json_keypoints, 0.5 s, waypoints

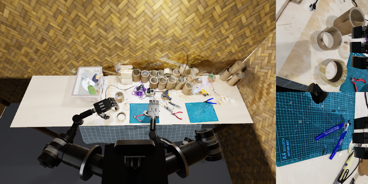R 447 -157 53, 1 -3 -100, -70 71 -3, 83, tips -110 -53 139, -137 -145 136, -111 -165 137, -87 -185 129. L 395 218 151, 0 0 -100, 91 -41 0, 80, tips -109 51 140, -134 144 137, -109 163 137, -84 183 129. Camera -106 -2 1378, 51 -3 -86, -3 -100 2
{"right": {"points": [445.6, -153.4, 172.8, 483.5, -193.4, 54.4, 411.3, -120.3, 51.3], "thumb": [-109.8, -52.8, 138.9], "index": [-136.8, -145.4, 136.2], "middle": [-111.0, -164.7, 136.6], "ring": [-86.9, -184.7, 128.7]}, "left": {"points": [395.2, 218.0, 270.7, 440.9, 197.8, 150.6, 349.2, 238.7, 150.7], "thumb": [-109.1, 51.3, 140.1], "index": [-134.0, 143.9, 137.3], "middle": [-108.5, 163.3, 137.4], "ring": [-84.1, 182.6, 129.4]}}

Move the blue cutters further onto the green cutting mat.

{"right": {"points": [468.3, -210.4, 163.3, 497.0, -256.9, 45.8, 444.6, -174.6, 41.0], "thumb": [-109.7, -53.4, 138.5], "index": [-133.9, -142.1, 136.9], "middle": [-108.2, -161.2, 137.2], "ring": [-83.7, -180.5, 129.4]}, "left": {"points": [394.8, 217.4, 270.7, 440.7, 197.8, 150.6, 349.3, 238.5, 150.8], "thumb": [-109.0, 50.2, 140.7], "index": [-133.9, 143.7, 137.4], "middle": [-108.3, 163.0, 137.5], "ring": [-84.4, 183.0, 129.3]}}
